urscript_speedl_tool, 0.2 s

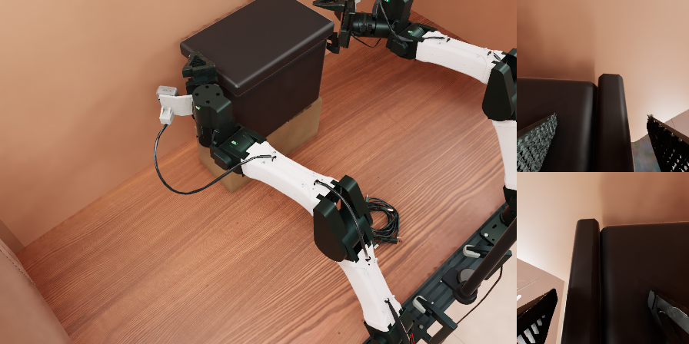R 143 721 976, -99 0 12, -1 100 -6, 91. L -128 710 779, -22 -1 98, -4 -100 -2, 91. Camera 1090, 0 81 58, 100 0 0

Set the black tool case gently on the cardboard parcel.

speedl(in_tool([0.007, 0.006, -0.004, -0.01, 0.02, 0.00]), a=5) # right
rq_move(0) # right
speedl(in_tool([0.006, 0.000, -0.001, 0.00, 0.00, 0.00]), a=5) # left
rq_move(0) # left
